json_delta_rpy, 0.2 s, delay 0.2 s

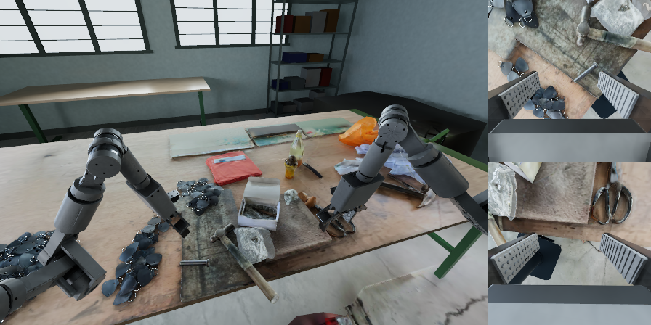R 482 -266 154, 16 7 -98, 38 -93 0, 81. L 478 197 154, 20 -17 -96, -64 -77 0, 81. Base. Head 0 32. Camera 53 0 639, 85 0 -53, -1 -100 -1

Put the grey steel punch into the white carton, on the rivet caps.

{"base": {"forward": 9.9, "left": -0.8, "turn_left": 0.0}}
